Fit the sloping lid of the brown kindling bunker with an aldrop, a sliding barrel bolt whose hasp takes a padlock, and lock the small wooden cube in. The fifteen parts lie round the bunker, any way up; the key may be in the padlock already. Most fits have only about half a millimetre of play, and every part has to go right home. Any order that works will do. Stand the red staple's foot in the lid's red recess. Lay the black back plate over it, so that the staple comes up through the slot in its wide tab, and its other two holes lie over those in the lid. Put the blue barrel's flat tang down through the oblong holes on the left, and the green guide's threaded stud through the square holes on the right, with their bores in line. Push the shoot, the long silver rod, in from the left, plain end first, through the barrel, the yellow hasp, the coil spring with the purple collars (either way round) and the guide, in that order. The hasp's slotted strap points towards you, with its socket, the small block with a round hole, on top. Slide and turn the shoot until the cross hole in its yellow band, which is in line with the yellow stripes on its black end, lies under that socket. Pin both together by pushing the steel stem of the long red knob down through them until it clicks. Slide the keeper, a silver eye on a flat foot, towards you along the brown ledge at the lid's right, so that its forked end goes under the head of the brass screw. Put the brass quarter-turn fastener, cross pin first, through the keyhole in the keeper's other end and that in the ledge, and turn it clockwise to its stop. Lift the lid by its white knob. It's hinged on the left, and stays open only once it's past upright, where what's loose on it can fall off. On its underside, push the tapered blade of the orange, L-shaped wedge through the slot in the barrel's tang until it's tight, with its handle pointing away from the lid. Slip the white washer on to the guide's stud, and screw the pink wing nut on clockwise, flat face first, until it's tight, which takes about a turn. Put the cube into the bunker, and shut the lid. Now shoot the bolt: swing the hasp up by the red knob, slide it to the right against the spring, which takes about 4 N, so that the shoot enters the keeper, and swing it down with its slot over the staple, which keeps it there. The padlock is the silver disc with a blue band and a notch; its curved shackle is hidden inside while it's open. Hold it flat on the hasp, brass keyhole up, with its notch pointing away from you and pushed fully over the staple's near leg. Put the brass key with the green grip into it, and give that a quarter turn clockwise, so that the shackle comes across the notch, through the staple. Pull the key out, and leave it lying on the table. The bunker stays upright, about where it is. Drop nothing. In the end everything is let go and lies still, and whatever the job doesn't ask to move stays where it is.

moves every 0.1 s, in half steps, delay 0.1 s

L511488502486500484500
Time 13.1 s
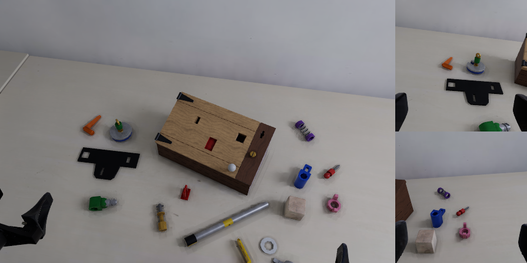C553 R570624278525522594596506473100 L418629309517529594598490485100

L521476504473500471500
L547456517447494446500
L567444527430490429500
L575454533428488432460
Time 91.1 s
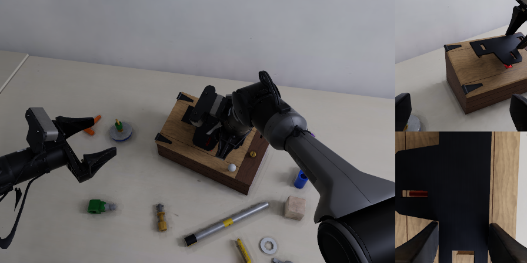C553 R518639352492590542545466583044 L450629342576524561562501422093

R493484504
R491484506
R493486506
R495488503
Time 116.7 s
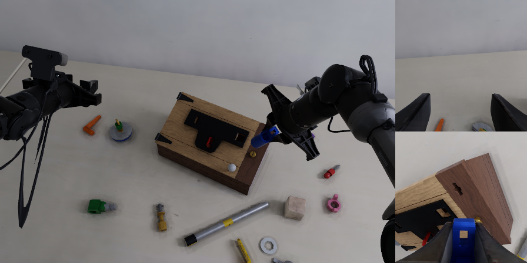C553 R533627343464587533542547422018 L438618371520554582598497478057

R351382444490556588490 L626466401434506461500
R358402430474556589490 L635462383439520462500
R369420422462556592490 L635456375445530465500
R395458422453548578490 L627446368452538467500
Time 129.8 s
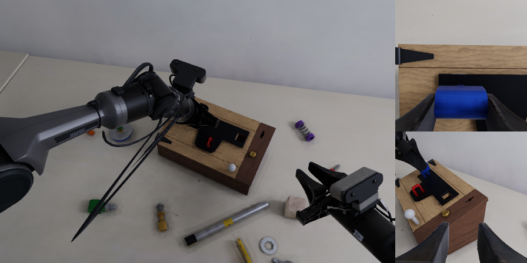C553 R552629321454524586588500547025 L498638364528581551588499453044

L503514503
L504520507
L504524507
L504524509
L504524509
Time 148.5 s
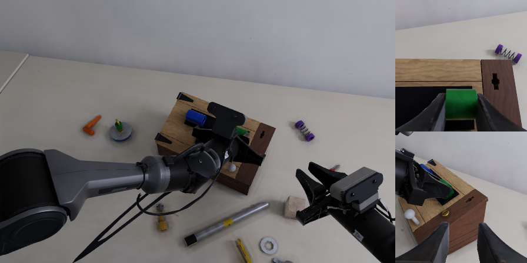C553 R552629321454524586588500547025 L525642352547551572585494448027

L505506495498494498490
L502506498500492498490
L502504498500492498490
L502504498502494498490
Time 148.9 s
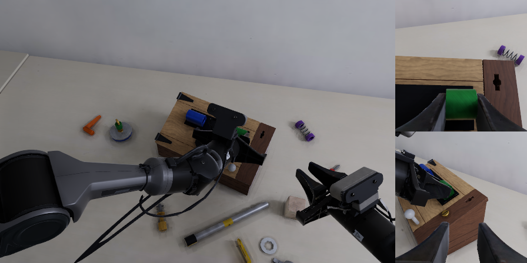C553 R552629321454524586588500547025 L525642352545550574587494452027

L502506500502494498490
L502506500500494500490
L502508500500496500490
L502508500500498502490
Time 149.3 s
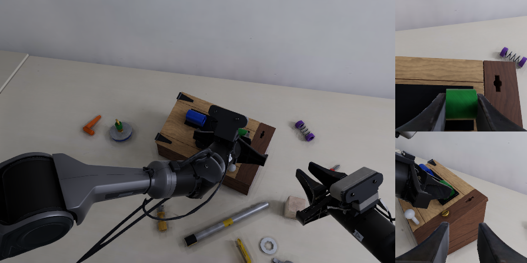C553 R552629321454524586588500547025 L525642352543549576588496453027

L502510500498500502490
L502510500
L502510500
L504510499
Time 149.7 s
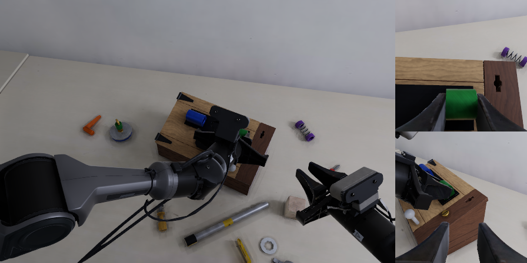C553 R552629321454524586588500547025 L525642352542549576588497453027

L503510497
L503508497
L503508497
L503508497
L503506497
L503506497
L503506497
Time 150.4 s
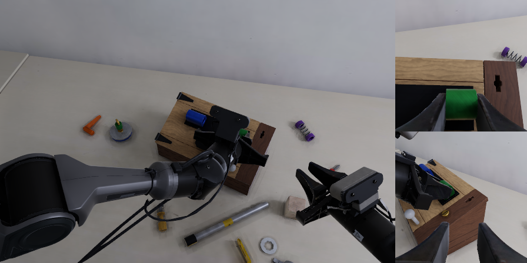C553 R552629321454524586588500547025 L525642352542549576589497454027

L502508500
L502506500
L503506497
L502510500500506502490
L498514502501512506490
L498516502499516506490
L498518502498520509490
L497512503497514507490
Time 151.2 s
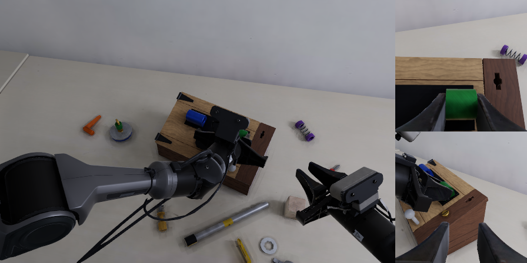C553 R552629321454524586588500547025 L525643353544550575587497451026

L496512501499512506490
L496512501500510508490
L496512501500510508490
L496512501500510508490
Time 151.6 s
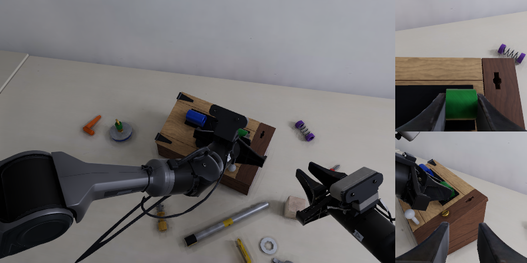C553 R552629321454524586588500547025 L525643353545550574586497449026

L496512501500508508490
L496512501502508508490
L496512501502508508490
L496512501500508508490
L496512501499508506490
L496512501502508508490
L496512501502508508490
L496512501499508506490
L496506501499508504490
L498502500498506502490
L500500498499508506490
L501498496502510508490
L501498496502510508514
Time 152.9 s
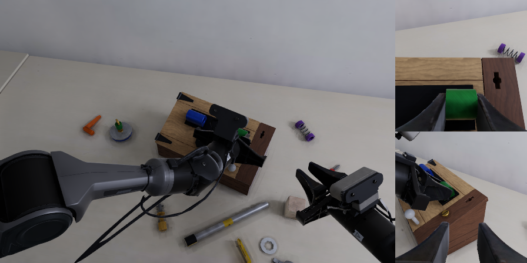C553 R552629321454524586588500547025 L525643353545551573586497449026

L501498496502508508509
L501498496501508506506
L500490498503504503500
L500480500
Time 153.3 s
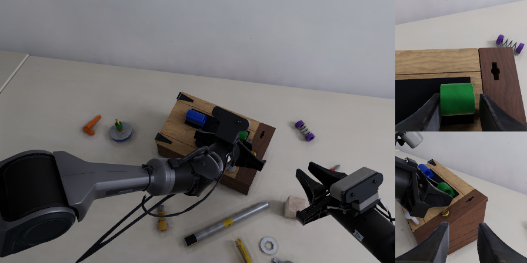C553 R552629321454524586588500547025 L526646352546553571584499446034

L500480500
L491472488
L482464475
L479464468
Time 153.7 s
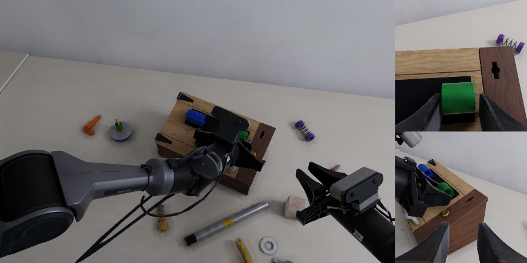C553 R552629321454524586588500547025 L524644351546554571584500446034

L481466469
L481454461502502498500
L480440455
L496456413489516504500
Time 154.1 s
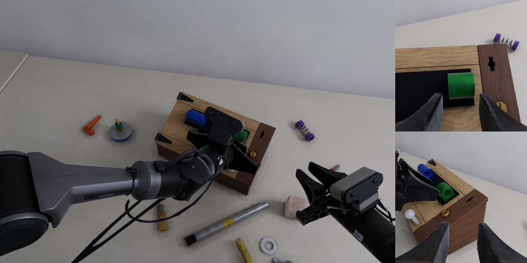C553 R552629321454524586588500547025 L521639345547553570583499445034

L514482374477530509500
L529514340470546511500
L537532320465554509500
L537532318470558502500
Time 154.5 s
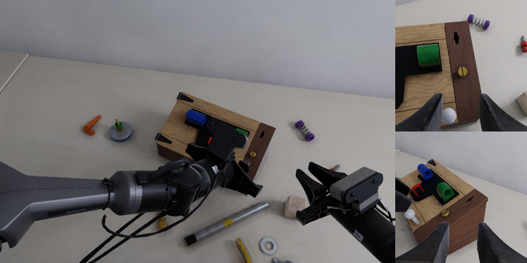C553 R552629321454524586588500547025 L523639324555565552572495431034

L533522321473556498500
L528508334479552490500
L524498346484548485500
L517492370492538481500
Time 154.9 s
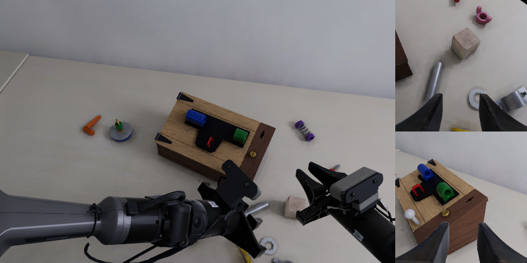C553 R552629321454524586588500547025 L527644297566570525550483415034

L510488385498532480500
L500490412501526484500
L498490443505512487500
L495492456508506488500
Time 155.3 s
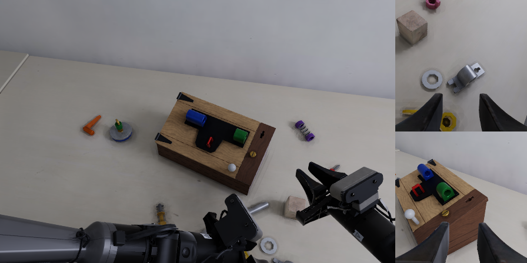C553 R552629321454524586588500547025 L527644282574566513536478409034

L496492470510502492500
L478508476516498499500
L461524480521496504500
L439554491526494515500
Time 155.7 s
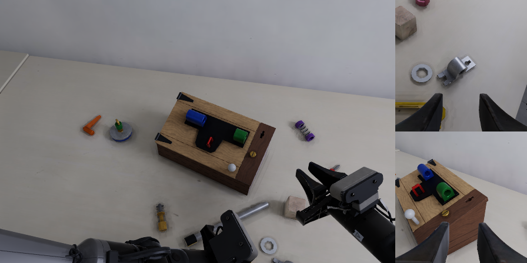C553 R552629321454524586588500547025 L524647278574565517536483408034

L426576499528494525500
L446574507521496522500
L470572511516496517500
L492554510508498509500
